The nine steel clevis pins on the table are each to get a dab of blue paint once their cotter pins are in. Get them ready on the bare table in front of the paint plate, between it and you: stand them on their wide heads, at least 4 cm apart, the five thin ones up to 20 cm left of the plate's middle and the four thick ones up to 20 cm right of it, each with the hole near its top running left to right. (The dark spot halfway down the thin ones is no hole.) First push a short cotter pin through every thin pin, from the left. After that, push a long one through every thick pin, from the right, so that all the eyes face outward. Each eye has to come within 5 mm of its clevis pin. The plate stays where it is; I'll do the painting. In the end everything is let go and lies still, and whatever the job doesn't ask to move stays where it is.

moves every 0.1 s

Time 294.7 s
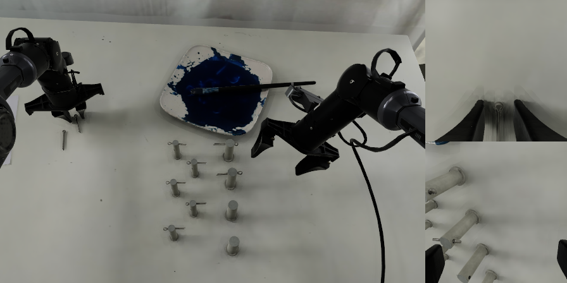C560 R534660329455588488589543484099 L421680368497600506594501535023

L499505500
L499505500
L499505500
L499504500
L499504500501500500495
L499504499500500500495
L499504499500500500495
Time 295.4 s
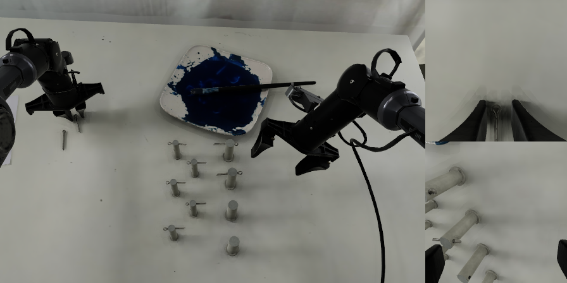C560 R534660329455588488589543484099 L421680368497600508593499536019

L498504498499500500495
L498504497499500500495
L498504497499500501495
L498504497498500501495
L498504496498500501495
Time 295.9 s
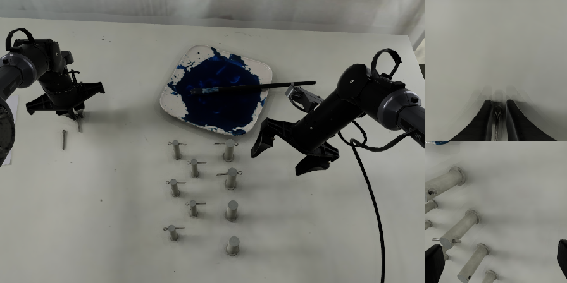C560 R534660329455588488589543484099 L421680369498600510593499536009

L498503496498500501495
L498503496498500500495
L498503497498500500495
L498503497498500501495
L498503496498500501495
L498503497498500500507
L498503497
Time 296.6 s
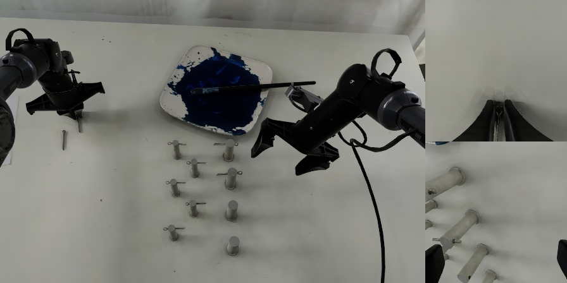C560 R534660329455588488589543484099 L421680369498600510593499536007

L498502498
L498502498
L499502498
L499502498
L499502498
L499502498
L499502499
L499502499
L499502498
L499502498
L499502498
L502479493501502501500
L507457487502503502500
